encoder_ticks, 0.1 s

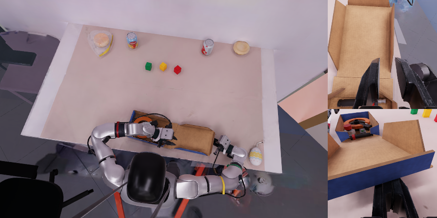R joints -29 -76 71 44 98 -44 86, 247 -260 53, 44 85 -30, 89 -46 -2, 0. L joints -80 48 -74 -21 -71 27 -22, 201 -87 108, -14 -83 -53, -99 13 5, 22. Camera 2 -39 1057, 36 2 -93, 10 -99 2
1717,1185,2858,2544,3165,1543,3024,0,1141,2597,1210,1810,1237,2353,1796,22

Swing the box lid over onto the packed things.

1717,1185,2858,2544,3165,1543,3024,0,1161,2705,1213,1784,1248,2334,1744,19
